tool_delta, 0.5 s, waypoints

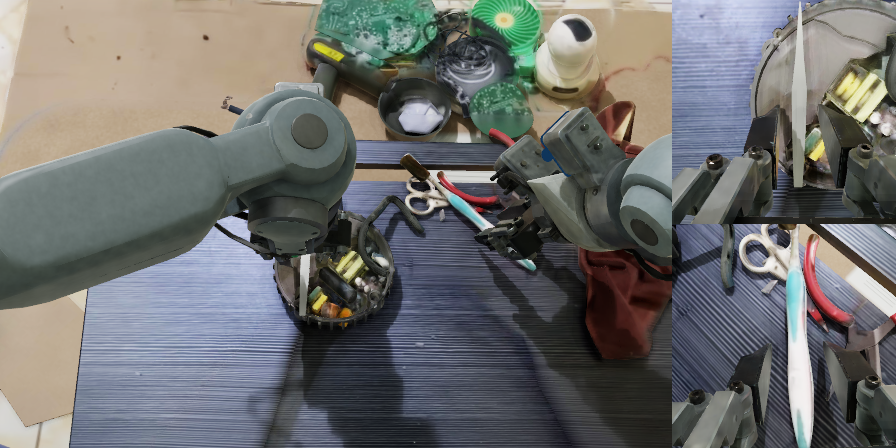R 166 908 475, -36 87 35, 70 0 71, 36. L -32 892 426, 0 98 18, 100 0 -3, 25. Camera 929, 0 88 47, 100 0 0

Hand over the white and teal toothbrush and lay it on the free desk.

R493500510500500500499 L501500495500500500501
